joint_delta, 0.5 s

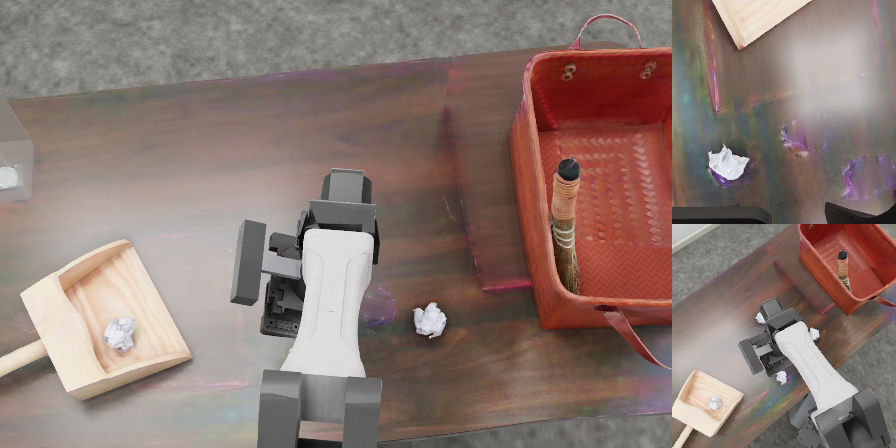R joints -29 88 58 -63 -22 -91, 224 -99 71, 16 34 -93, 88 -47 -3, 74. Camera -55 8 1050, 36 -16 -92, -41 -91 0

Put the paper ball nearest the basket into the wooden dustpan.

R350517536454534402499
